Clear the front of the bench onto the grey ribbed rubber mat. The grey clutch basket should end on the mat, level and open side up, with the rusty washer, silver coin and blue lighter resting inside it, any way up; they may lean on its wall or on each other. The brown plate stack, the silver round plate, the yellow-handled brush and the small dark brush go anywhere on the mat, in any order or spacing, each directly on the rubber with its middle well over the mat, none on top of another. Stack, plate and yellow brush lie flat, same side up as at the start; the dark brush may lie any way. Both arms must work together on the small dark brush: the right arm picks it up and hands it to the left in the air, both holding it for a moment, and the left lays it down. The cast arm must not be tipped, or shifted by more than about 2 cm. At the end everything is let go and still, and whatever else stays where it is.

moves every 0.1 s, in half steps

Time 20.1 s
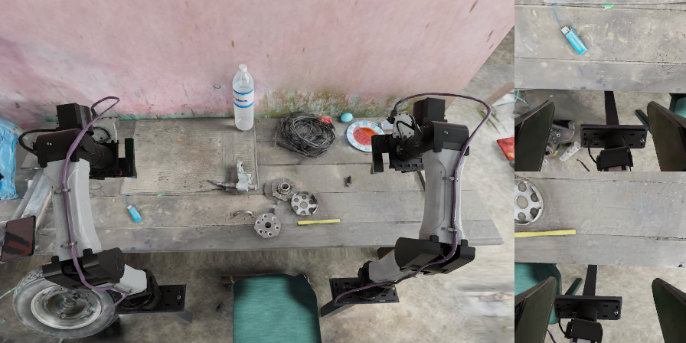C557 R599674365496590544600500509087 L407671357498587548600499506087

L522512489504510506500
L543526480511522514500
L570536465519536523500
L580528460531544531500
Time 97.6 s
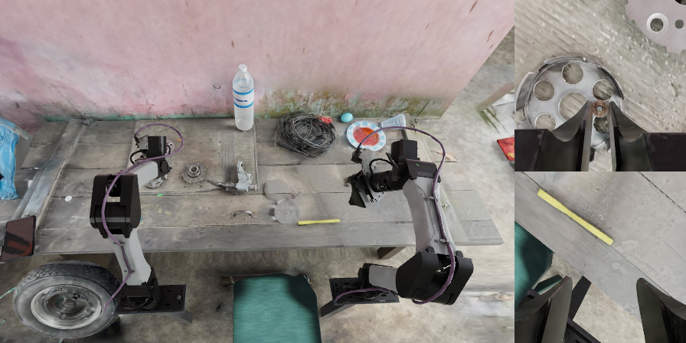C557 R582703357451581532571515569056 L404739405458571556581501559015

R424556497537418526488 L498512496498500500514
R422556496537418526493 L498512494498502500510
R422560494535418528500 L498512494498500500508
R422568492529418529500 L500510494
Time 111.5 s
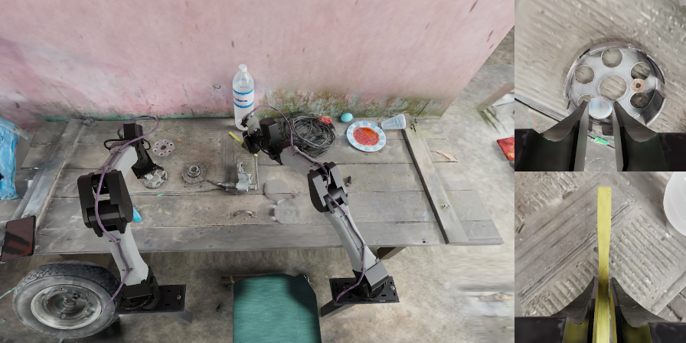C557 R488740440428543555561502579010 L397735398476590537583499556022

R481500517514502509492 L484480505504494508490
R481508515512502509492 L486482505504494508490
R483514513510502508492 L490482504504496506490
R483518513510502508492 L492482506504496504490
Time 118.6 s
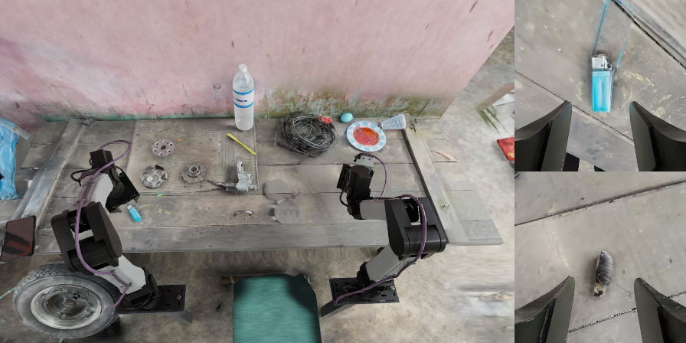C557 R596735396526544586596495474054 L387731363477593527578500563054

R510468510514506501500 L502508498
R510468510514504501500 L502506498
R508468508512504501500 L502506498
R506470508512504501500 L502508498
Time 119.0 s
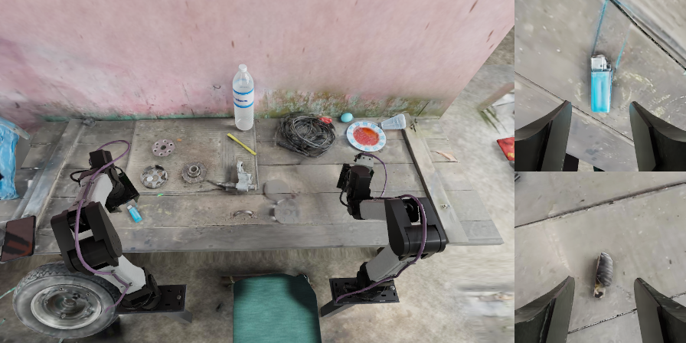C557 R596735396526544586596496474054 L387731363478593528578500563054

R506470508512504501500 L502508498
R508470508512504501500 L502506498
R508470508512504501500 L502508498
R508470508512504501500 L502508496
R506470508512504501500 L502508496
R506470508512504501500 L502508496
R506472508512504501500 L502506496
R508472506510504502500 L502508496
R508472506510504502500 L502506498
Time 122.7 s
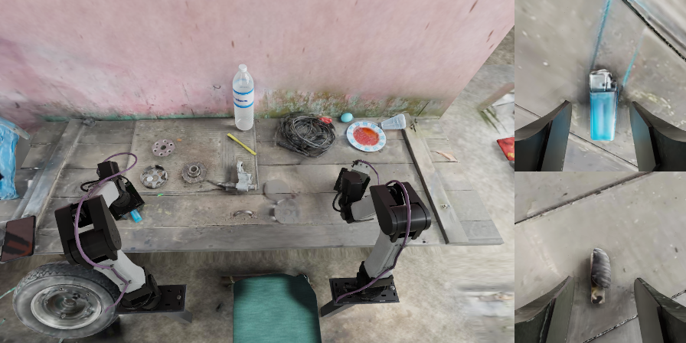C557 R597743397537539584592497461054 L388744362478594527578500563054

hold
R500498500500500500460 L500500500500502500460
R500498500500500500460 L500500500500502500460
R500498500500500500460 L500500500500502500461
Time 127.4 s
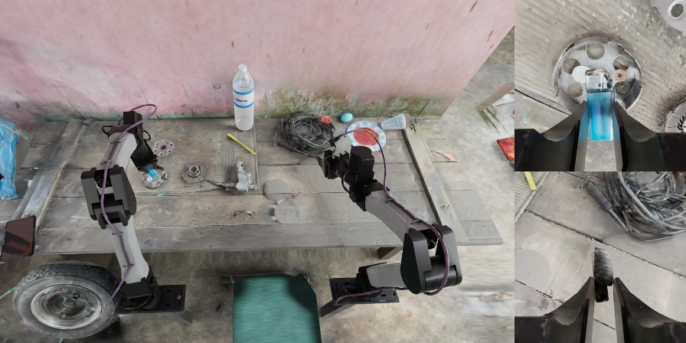C557 R558706396455538581587499550016 L400730401483594529582498557022

R339512479496414498490 L486524503498490506490
R341508479498414498490 L486510503500492506490
R343504477498414500490 L486502503500492506490
R345504475498412500490 L486500503500492506490
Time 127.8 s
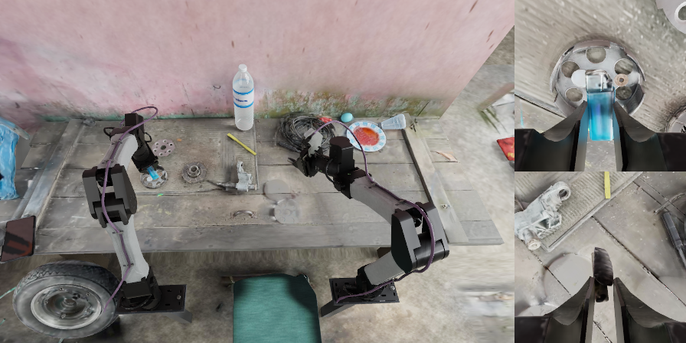C557 R534706395428539557562498579016 L400732401483594528582498557022

R349510471496412500490 L488500503500492506490
R350516465496412500490 L488500503500492506490
R352524459494412500490 L488500503500492506490
R356530456494412498490 L488500501500492506490
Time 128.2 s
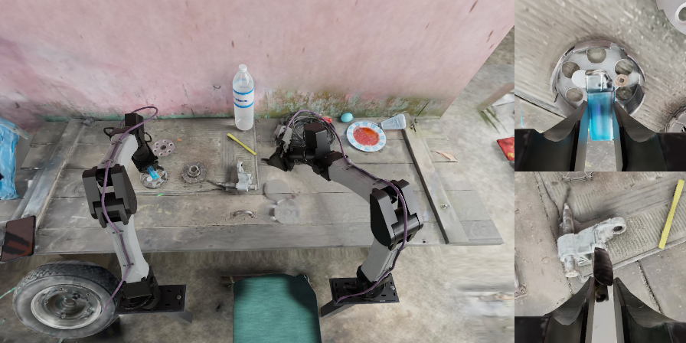C557 R510706395411538526527497596016 L400732401482594528582498558022

R372540454492418498490 L488500501500494506490
R388548451490424498490 L488500501500494504490
R416556450488442499490 L488500501500494504490
R434556453486458499490 L488500501500494504490
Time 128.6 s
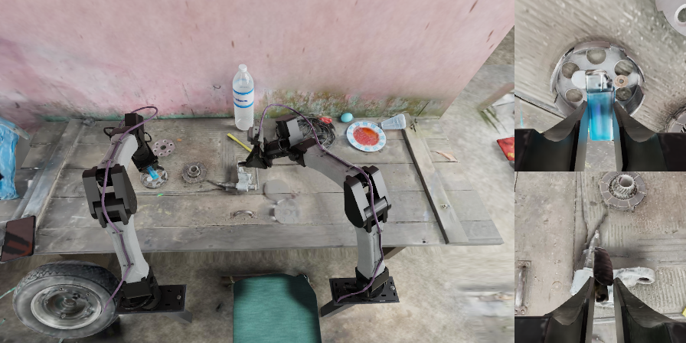C557 R492709392408539499497495600016 L400732401482594528582498558022

R464546458486472499490 L488500501500494504490
R481532471488480499490 L488500501500494504490
R493522480490486500490 L488500499500494504490
R495520484490488500490 L488500499500494504490
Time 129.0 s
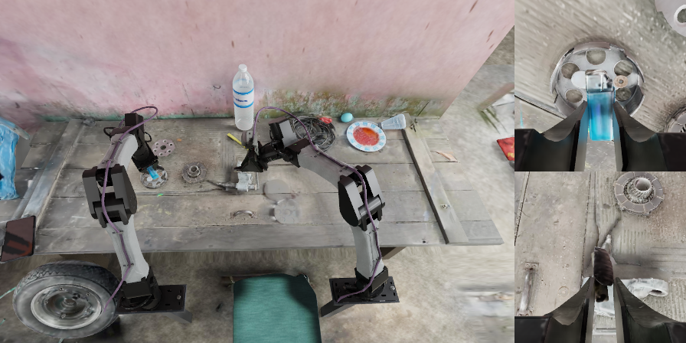C557 R489711390408540494491496600016 L400732401482594528582498558022

R495524484488488501490 L490500498500494504490
R495524484488488501490 L492500498498494504490
R495524484488488501490 L490500498498494504490
R495524484488488501490 L490500498500494504490
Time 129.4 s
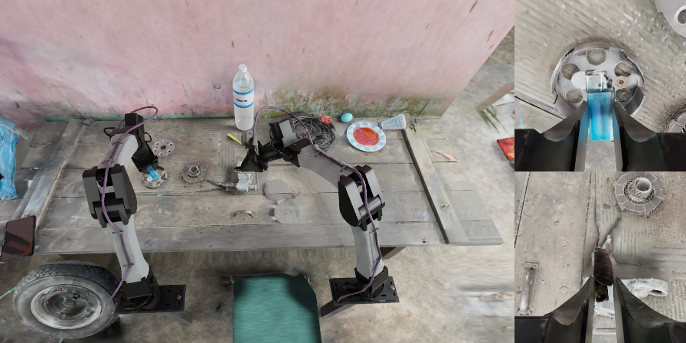C557 R489711390409540494491496600016 L399732401482594528582498558022

R495524484488488501490 L490500498498494504490
R495524484488488501490 L490500498498494504490
R495526484488490501490 L490500498498494504490
R495526484488490501490 L490498498500494504490
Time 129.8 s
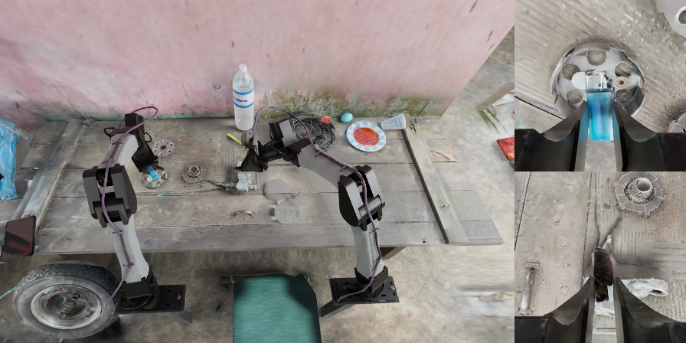C557 R489711390409540493491496600016 L399733401482594528581498558022

R495526484488490501490 L490498498500494504490
R495526484488490501490 L492498498
R495526484488490501490 L492498498
R495526486488490503490 L494498498
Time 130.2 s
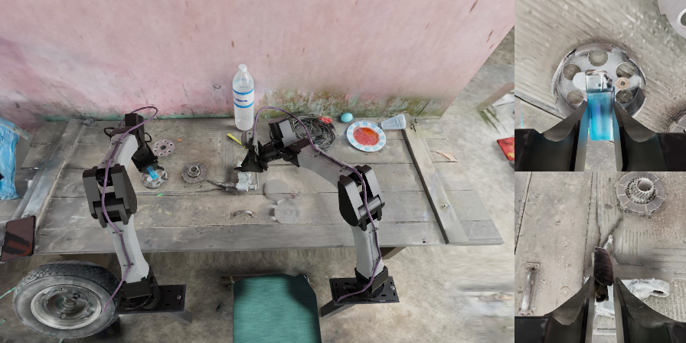C557 R489711389409540492490497599016 L399733401481594528581499559022

R495524486490490500490 L494498498
R498516490492492500490 L494498498
R498504492496494502490 L494498498
R498500494498494502490 L494498500
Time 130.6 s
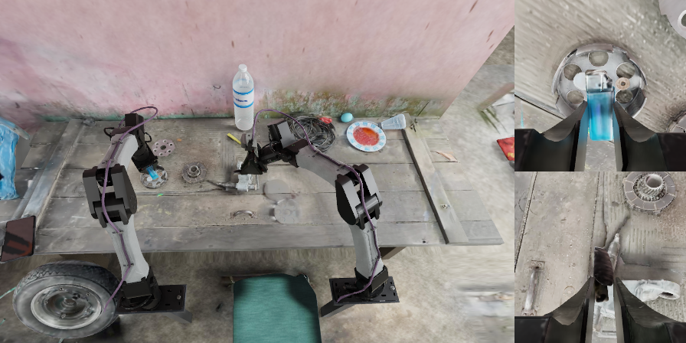C557 R489714389409540489488500599016 L399733401481594528581499559022

R498502496 L494498500
R498502496 L496498500
R498502496
R500504496
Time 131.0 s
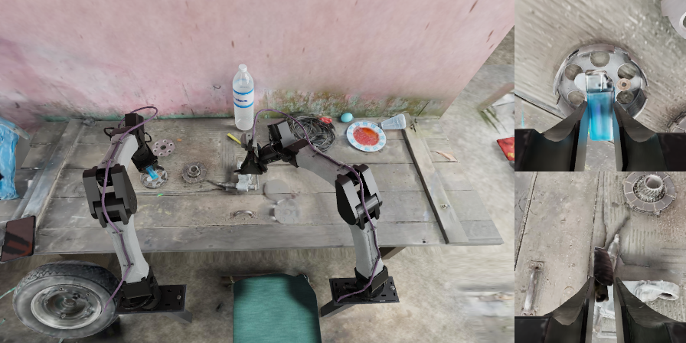C557 R489713389409539489488499599016 L399733401480594528580499560022

R500502496
R500504496
R500504496
R500506496
R500506498
R500506498 L500510500
R500506496 L504524498
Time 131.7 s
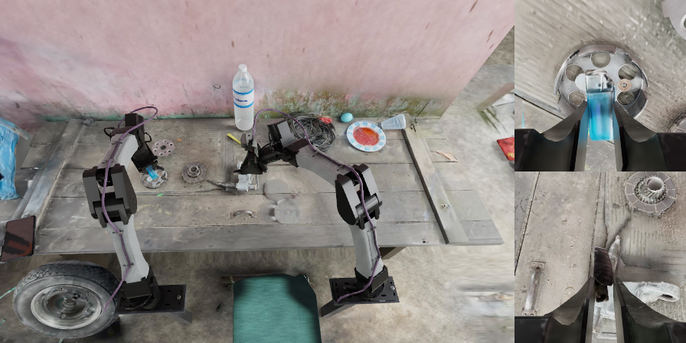C557 R489713388409539488487499599016 L398733401480594528580500560022

R500504498 L504534498
R500504498 L504538498
R500504496 L500532504
R500506496 L500532506
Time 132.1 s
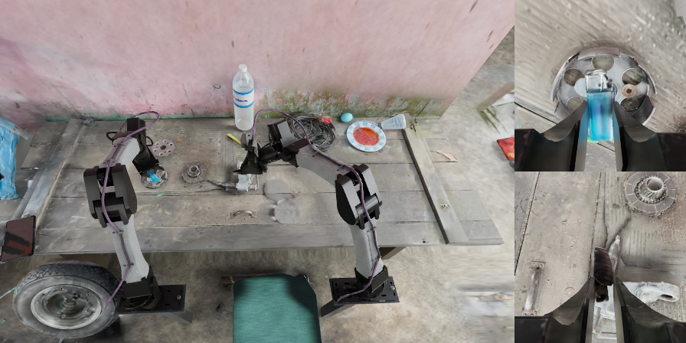C557 R488713388409539488487499599016 L399737400480594527580500560022

R500506496 L500530504
R500506496 L500526502
R500506496 L500518502
R500506496 L500512502
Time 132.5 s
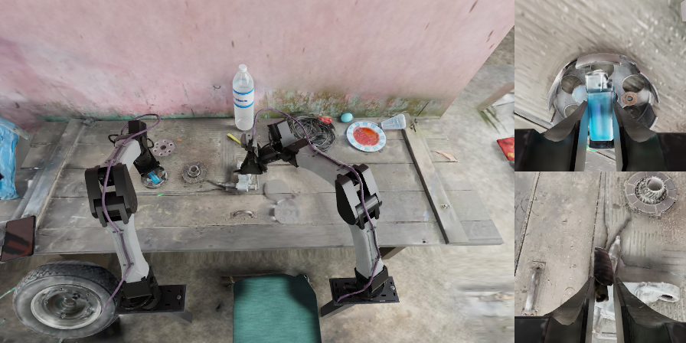C557 R488713388409539488487500599016 L399740401479594528580500560022

R500506498 L500510502500502500514
R500504498 L502510500498502500513
L502510498498502500512
L502508498
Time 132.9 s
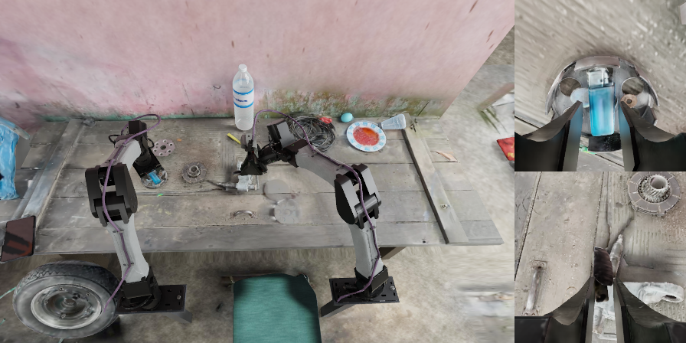C557 R488714388409539487486501599016 L398741401479594528580500560033

L502506498
L502506498
L502504498
L502502498
L502472498
L502442498
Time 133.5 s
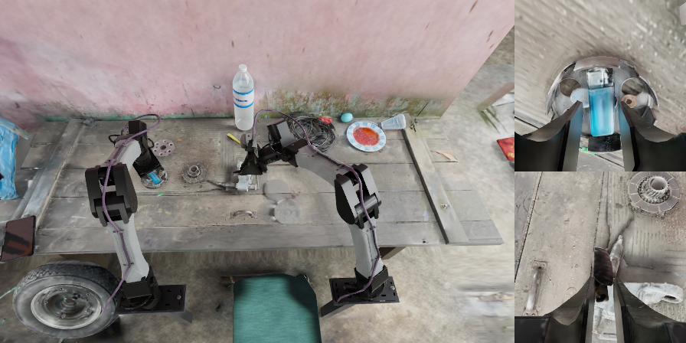C557 R488714388409539487486501599016 L398740401479594528580499560033

L504410498506518498500
L504386500516534493500
L516374491524552489500
L528354493533566484500
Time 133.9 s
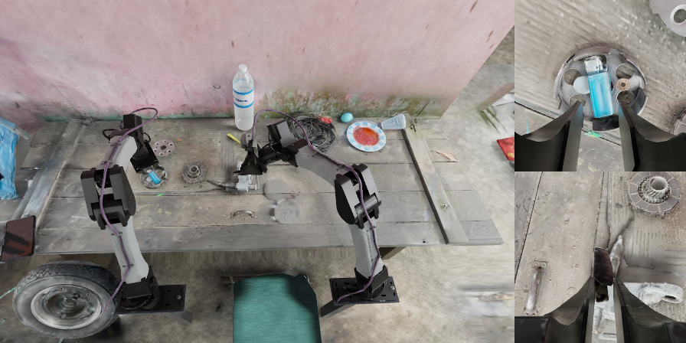C557 R488714388409539487486501599016 L399730402484592535587496549033

L544356488537574482507
L561372481537578482508
L585398478535582480509
L597412478537582480505
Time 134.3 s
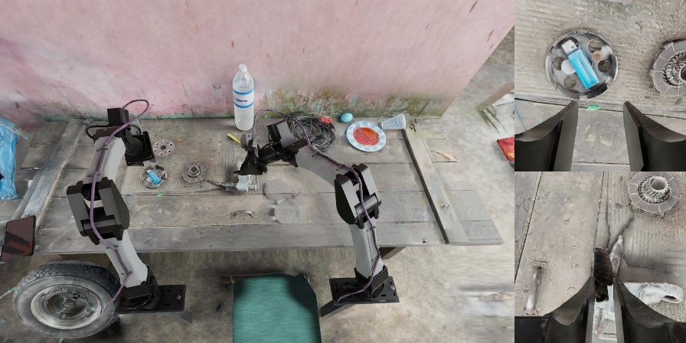C557 R488714388409539487486501599016 L405714399505587549597484519043

L607422479541584480507
L615426481547584480505
L621430483551584480508
L627434484553584480505
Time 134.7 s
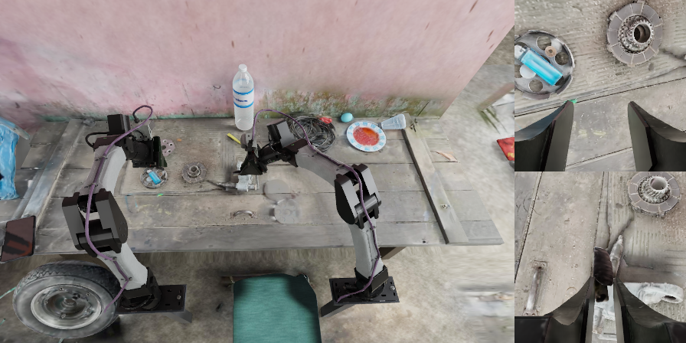C557 R488714388409539487486501599016 L419710393530579554595475483052

L629440484555584480508
L627442484555584478505
L627444482555584478507
L625444480557584475500
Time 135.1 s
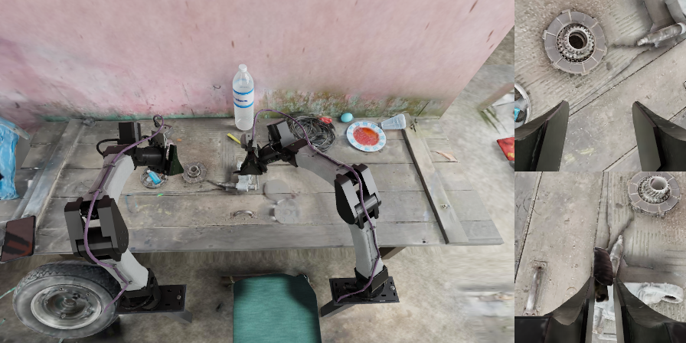C557 R488714388409539487486501599016 L433710390552568552583473452059

L625444478557584475500
L625444474557584475500
L625446476559582473500
L625454474555582474500
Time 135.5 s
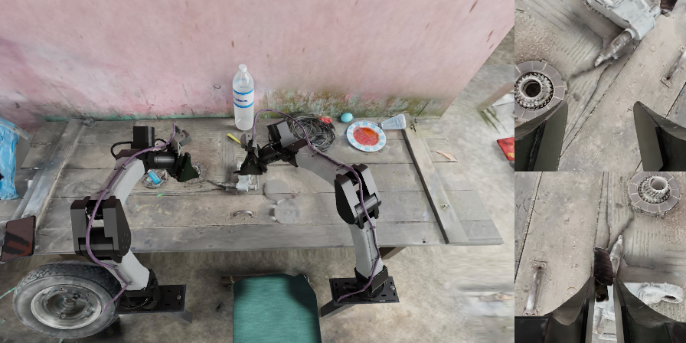C557 R488714388409539487486501599016 L451708387576552538555481418062

L621466479553582472500
L619480485549582472500
L604488493539566474500
L592478500535550476500
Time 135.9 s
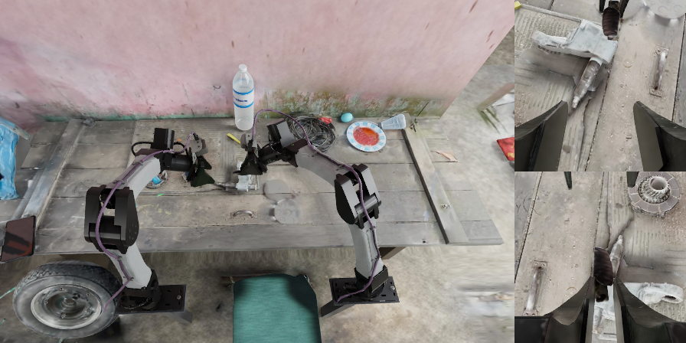C557 R488714388409539487486501599016 L467712384589542518524491403062

L562464499527534481500
L540454504523522481500
L522456505517516483500
L518460501513514483500
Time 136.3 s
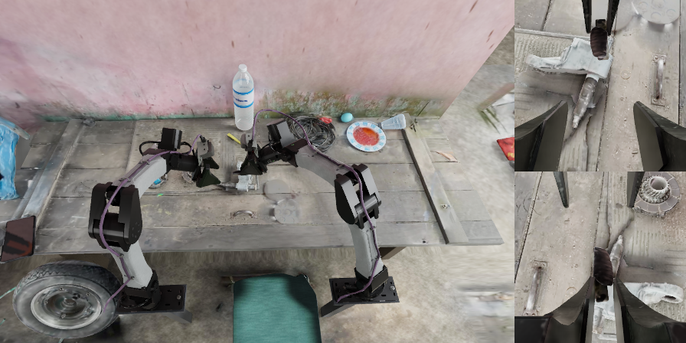C557 R488714388409539487486501599016 L471712384591540514517496401062

L516462499511512485500
L516462499511512485500
L516462499511512485500
L516462499509512486500
L516462499509512486500
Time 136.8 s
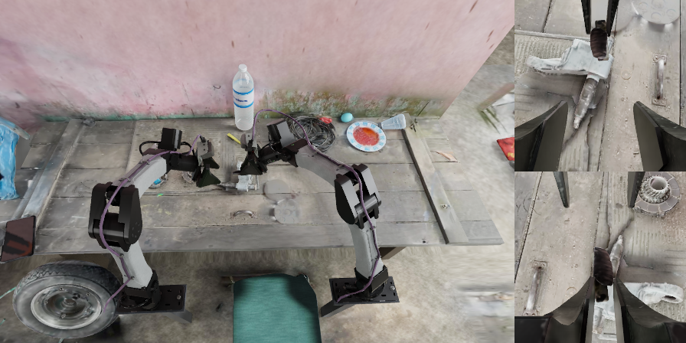C557 R488714388409539487486501599016 L471711384591539514516497401062

L516462499509512486500
L516464497509510486500
L516466497507510486500
L514466497507510486500
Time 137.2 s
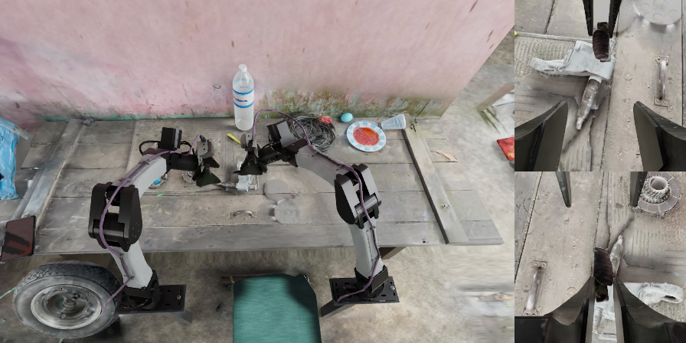C557 R488714388409539487486501599016 L471711385591539514516498401062

L514466495507510486500
L514466495507510486500
L516466493507512486500
L516468493505512486500
L516468493505510486500
L516468493505510486500
L514468493505510486500
L514468493505510486500
L514468493505510486500
L516468491505512486500
L516468491505512486500
L516468491505512486500
L532476497505510486500
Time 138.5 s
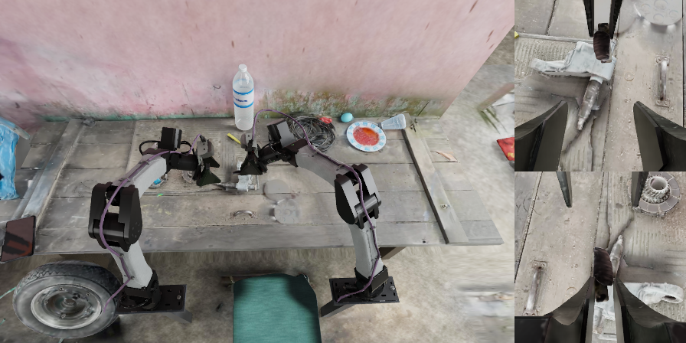C557 R488714388409539487486501599016 L472711385591539514516499401062

L552486502505510486500
L564494505505510486500
L566504503501510488500
L554506504500506490500
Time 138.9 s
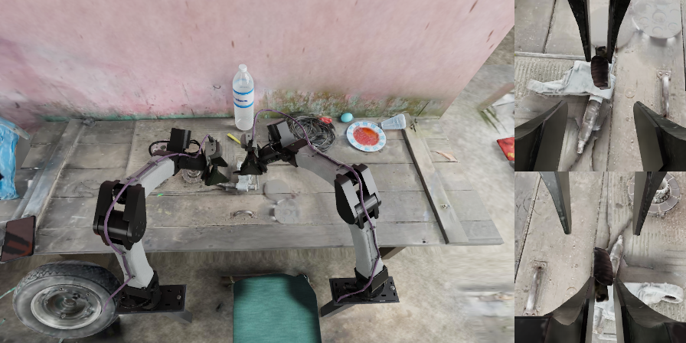C557 R488714388409539487486501599016 L480712386593536512513500401062

L544504508502504492500
L536500506502504494500
L532498505502504494500
L522494501502504494500
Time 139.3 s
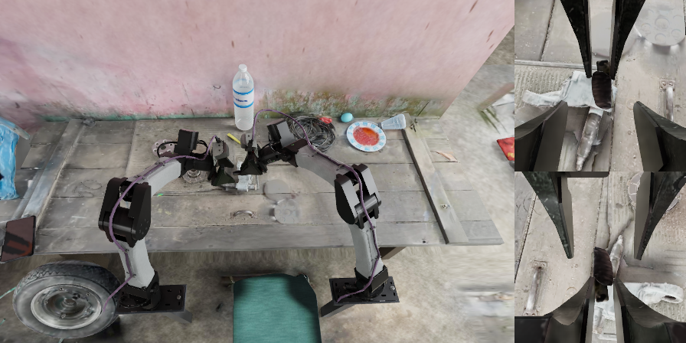C557 R488714388409539487486501599016 L484714387593536512513499401062

L516488499504504494500
L510488500504504494500
L510488498504504494500
L510490496502506494500
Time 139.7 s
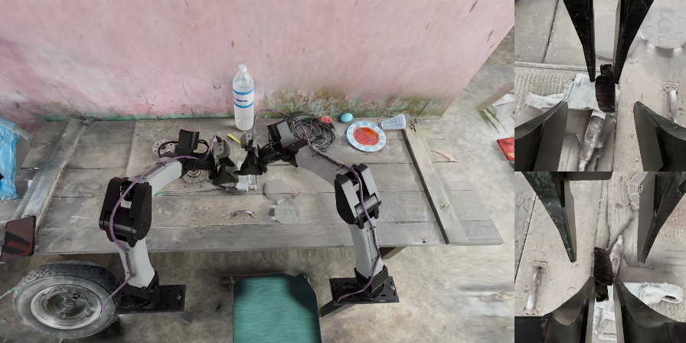C557 R488714388409539487486501599016 L485714388593535513514500401062

L510490494502506494500
L510492492502506496500
L510490492502506496500
L510492492502506494500
L510490492502506494500
L510490492502506494500
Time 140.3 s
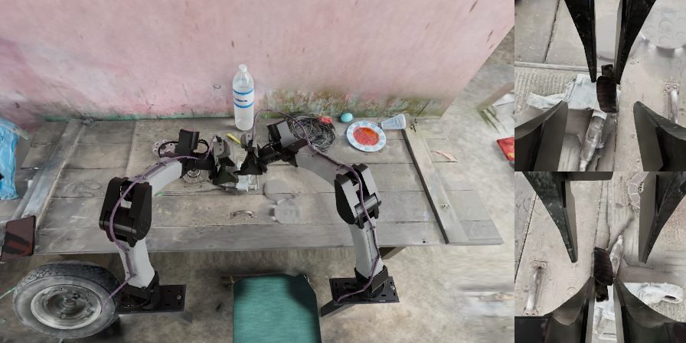C557 R488714388409539487486501599016 L485714388593535513514500401062

L510490492500506494500
L510492492500506494500
L510490492502506494500
L510490492502506494500
L510492492502506496500
L508492490502506496500
L508492490502506496500
L510492490500506494500
L510492490500508494500
L510492490502508494500
L510490490502508494500
L510492490502508494500
L510492490502508494500
L510492490502508494500
L510492490502508494460
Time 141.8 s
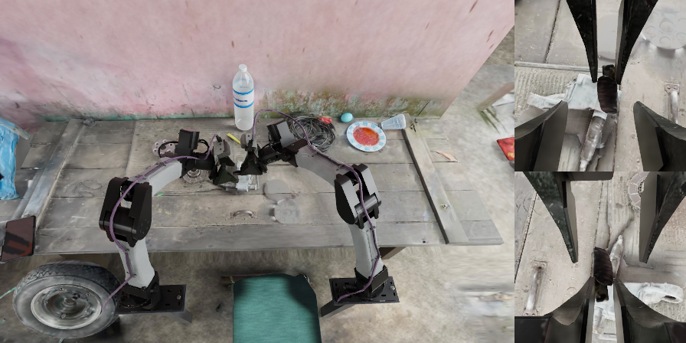C557 R488714388409539487486501599016 L485714389593535514514500401054

L510490490502508494460
L508492490502506494460
R500502496 L506492496502504496477
R500500494 L502490500504504498484
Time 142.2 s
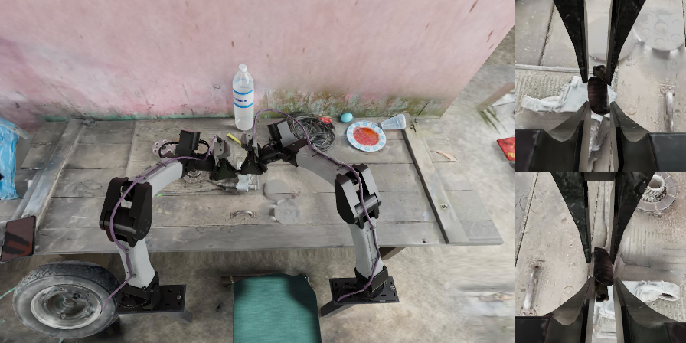C557 R489714389409539488487500599016 L485714387593534512513499401017

R500500494 L502490500504504498484
R500500494 L502490500504504498484
R500500494 L502490500
R500500494 L502490500
R500500494 L502490500
R500500494 L502490500
R500500494 L502490500
R500500494 L502490500
R500500496 L502490500
R500500496 L504490500
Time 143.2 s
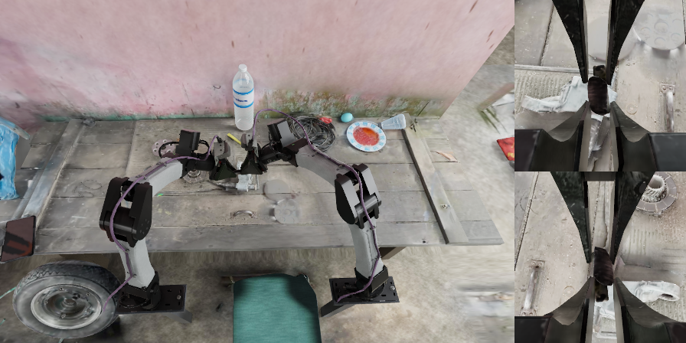C557 R489714389409539488487500599016 L485714387593535511512499401017

R500500496 L504492500
R500500496 L504492500
R500500496 L502492500
R500502496 L502492500
L502492500
R500502496 L504492500
R500500496 L504492500
L504492500
R500502496 L504492500
L502492500
L502492500
L504492500
L504492500
L502492500
L504492500
L504492500
L504492500
L504492500
L504492500
L502492500
L502492500
R500502498498500500525 L502492500
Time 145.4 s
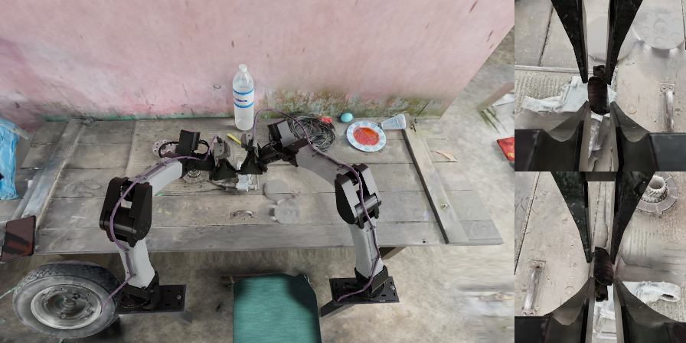C557 R489714388409539487486500599017 L485714387593534511512500401017

R500502498498500500525 L502492502
R500502498500500500521 L502494502
R500506506502504496500
R502508510502506496500
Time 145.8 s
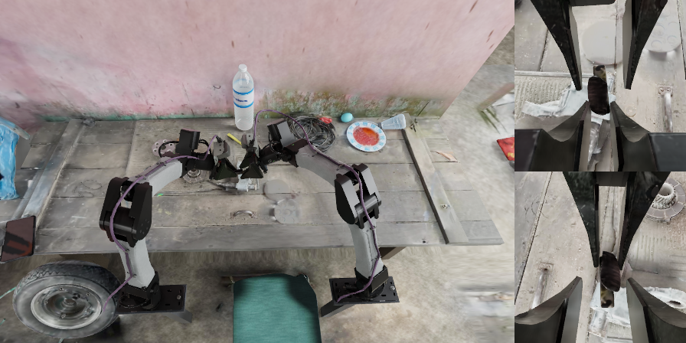C557 R488713386408536483483502599040 L486713387594533509510501400017

R503506514504508494500 L498502504
R503508514504508494500 L498502504
R521500519504510494500 L474494501498494500490
R541492520504510494500 L450484498498492500490
R571484521504516490505 L435476525498482500490
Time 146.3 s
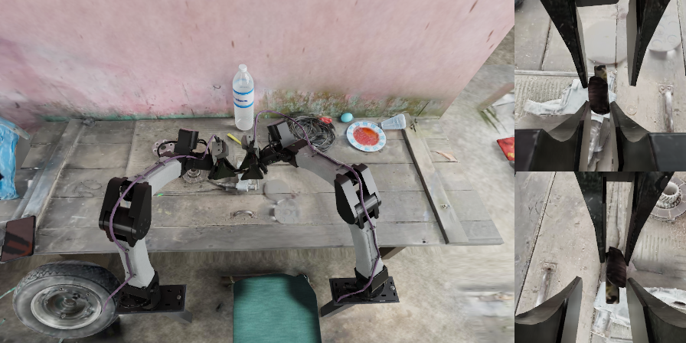C557 R489714385409537482482504598040 L484712388594532510511500401017

R595472520507524486505 L424470553498472502490
R619454521509534484512 L446468599498464502490
R627438520515538481510 L474472633498458504490
R619440525519540479509 L497510652494452504490
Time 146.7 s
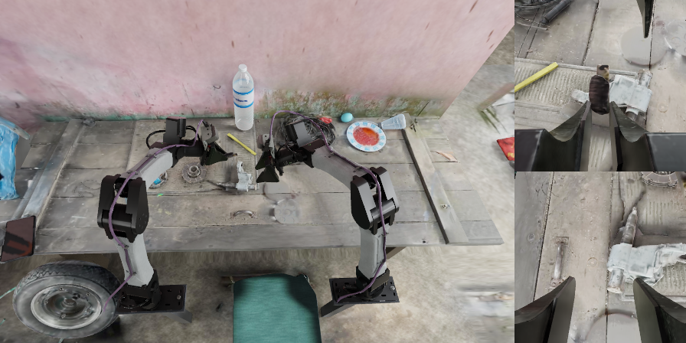C557 R504710384409541490492508599053 L477705403593529523523505403016

R613456525517538477500 L501552660488446505490
R597474524513536475500 L500588638486444505490
R589486524511532477500 L501602618492444504490
R565490523511526479500 L496602584496448502490
